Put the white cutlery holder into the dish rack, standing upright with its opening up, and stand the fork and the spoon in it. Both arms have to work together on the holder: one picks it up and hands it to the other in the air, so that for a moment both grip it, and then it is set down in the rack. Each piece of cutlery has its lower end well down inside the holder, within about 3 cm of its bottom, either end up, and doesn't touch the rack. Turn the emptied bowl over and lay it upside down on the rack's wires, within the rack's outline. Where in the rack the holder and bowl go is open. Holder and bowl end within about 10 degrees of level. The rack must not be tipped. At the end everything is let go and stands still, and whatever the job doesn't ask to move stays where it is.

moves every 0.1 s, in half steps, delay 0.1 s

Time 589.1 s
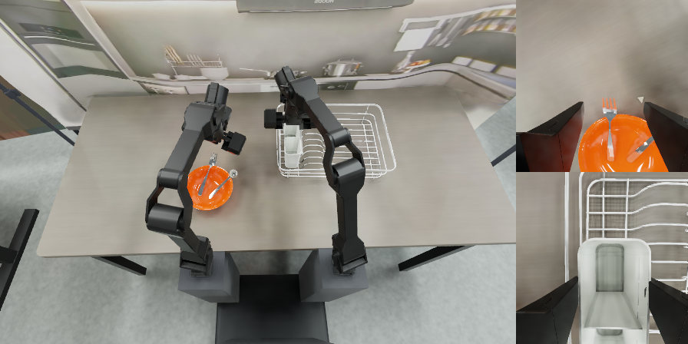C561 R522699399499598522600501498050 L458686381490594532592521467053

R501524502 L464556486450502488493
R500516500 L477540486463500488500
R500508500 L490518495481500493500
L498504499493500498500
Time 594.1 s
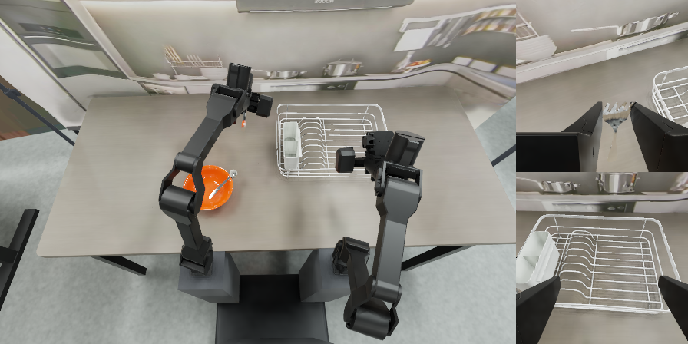C561 R567665359495559581600502505086 L485666413512562578597508479020

L601444482528514477500
L605466466518518484500
L602490457506520494500
L599504455502522499500
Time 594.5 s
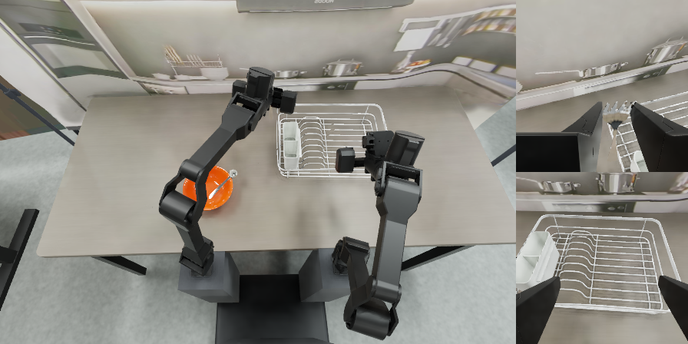C561 R567665359495559581600502505086 L505656408527544586595499470020

L578506462500518500500
L558508472500514500500
L529504487500508500500
L511502495
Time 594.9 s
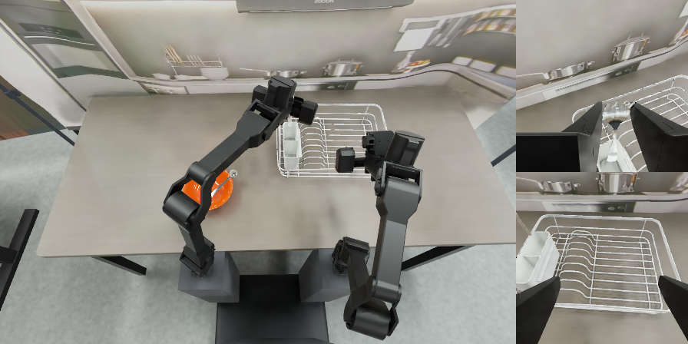C561 R567665359495559581600502505086 L519657402537544582591499459020

hold
hold
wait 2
L500520506496500499500
L502536512491500499500
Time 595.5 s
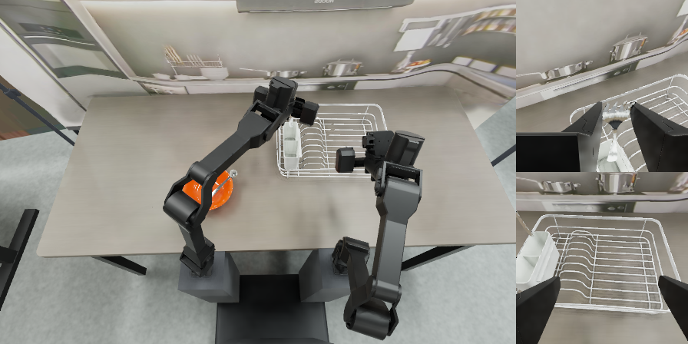C561 R567665359495559581600502505086 L520657401537544582591499459020

L502562520487500500500
L504576526484500501500
L504582526484500501500
L502580527484500501500
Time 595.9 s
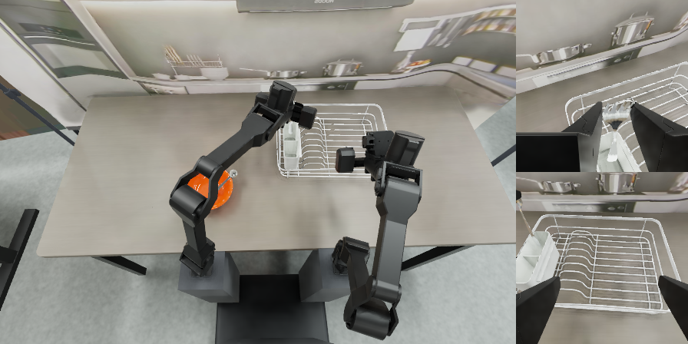C561 R567665359495559581600502505086 L520670405537551578591496459020

L502568520485502500500
L501554516487502500500
L502536512492500500500
L502524508494500500500
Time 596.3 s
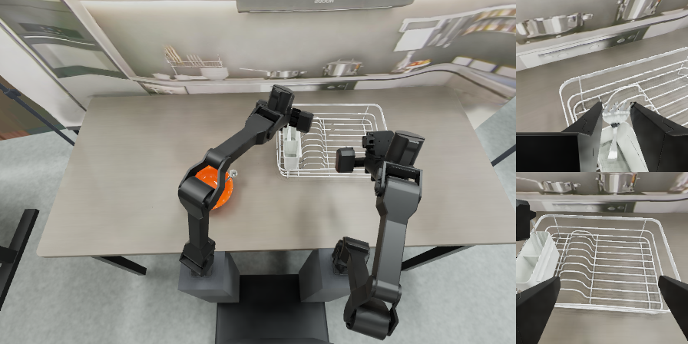C561 R567665359495559581600502505086 L520682409537558572591492459020

L501510504498500499530
L499504502500500500530
L498502501500500500520
hold
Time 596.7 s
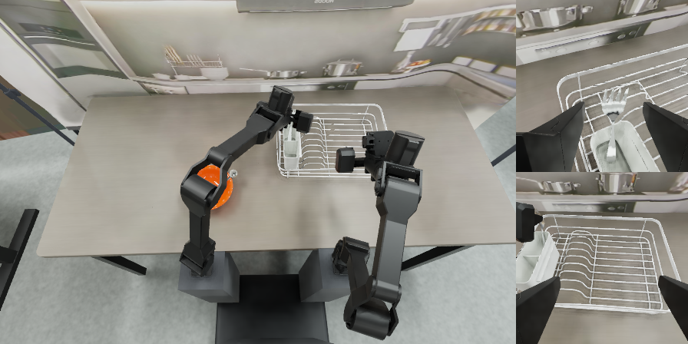C561 R567665359495559581600502505086 L520684410538559571591491460051

hold
hold
hold
hold
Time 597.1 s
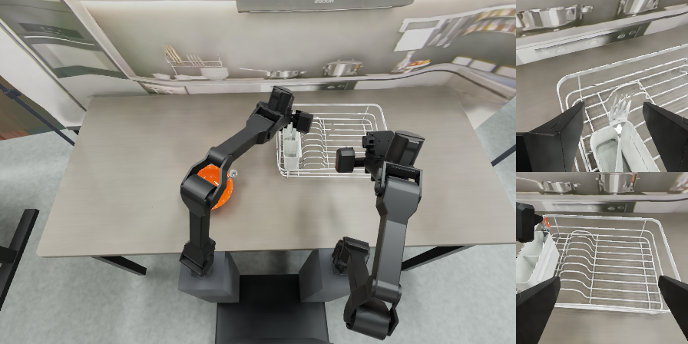C561 R567665359495559581600502505086 L520684410538559571591491460051

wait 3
L490488480
L478476463
L459468441496500507500
L445470429491502513500
L418512437479510534500
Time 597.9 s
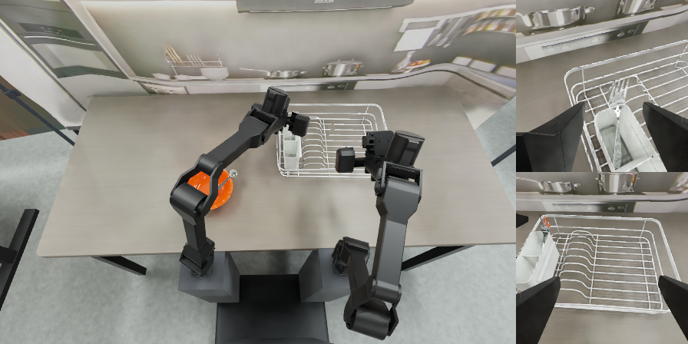C561 R567665359495559581600502505086 L515679401537561570591492459051

L401554451468516552500
L394566448459520556500
L397558437456522553500
L400544424453526546500
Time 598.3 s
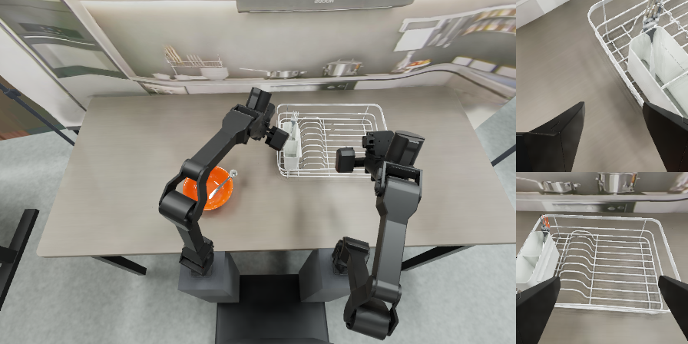C561 R567665359495559581600502505086 L496687390520585550585510449051

L401532415450528540500
L407520407447528533500
L411514401446530527500
L441524430463522515500
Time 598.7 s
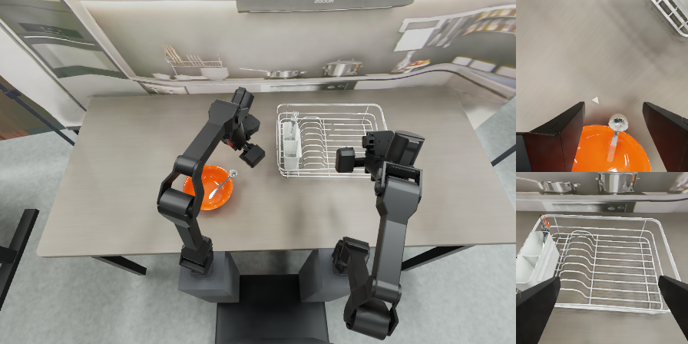C561 R567665359495559581600502505086 L477693373502599514571509430051

L469540459478512509500
L491530484490504503500
L497508497
hold
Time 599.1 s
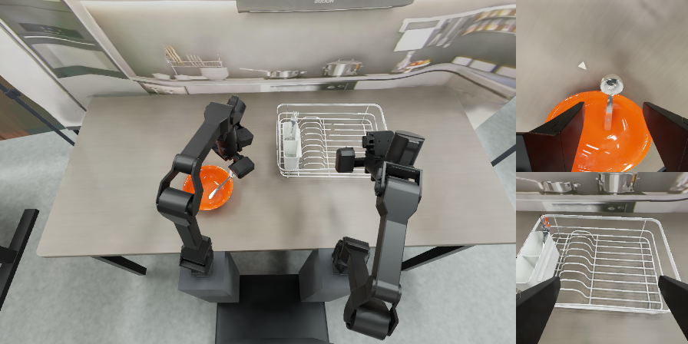C561 R567665359495559581600502505086 L471698365498600499564501424051

hold
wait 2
L502516501
L502534501
L502550499
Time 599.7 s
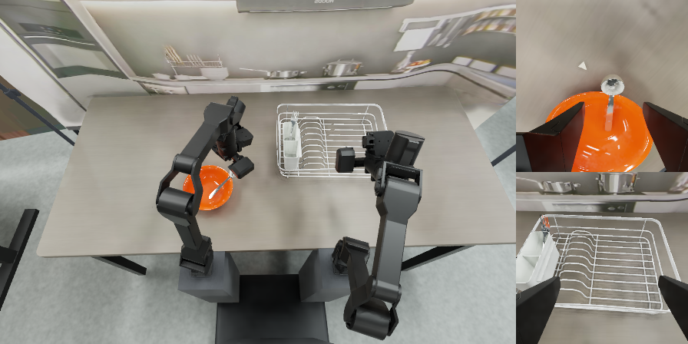C561 R567665359495559581600502505086 L471700366498600499564501423051

L502558499500502500500
L500552500
L500540500
L501526502
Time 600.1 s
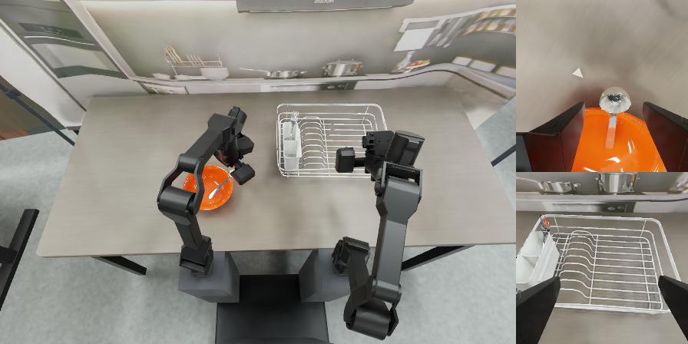C561 R567665359495559581600502505086 L472710365498600500564501423051

L500520500
L502510499500500500494
L502504499500500500494
L500500500500500500489
